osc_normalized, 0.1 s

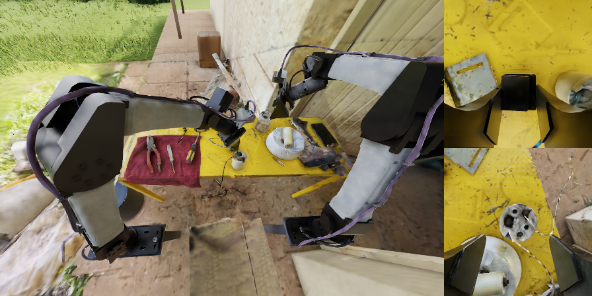R 472 -247 131, 27 66 -70, 93 -37 0, 87. L 351 -58 65, 16 -69 -71, -97 -24 1, 41. Camera 18 24 515, 54 -5 -84, -5 -100 2

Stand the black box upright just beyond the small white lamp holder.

[-0.003, 0.000, -0.004, -0.002, 0.007, -0.001, -0.99, 0.000, 0.000, 0.000, 0.000, 0.000, 0.000, 1.00]
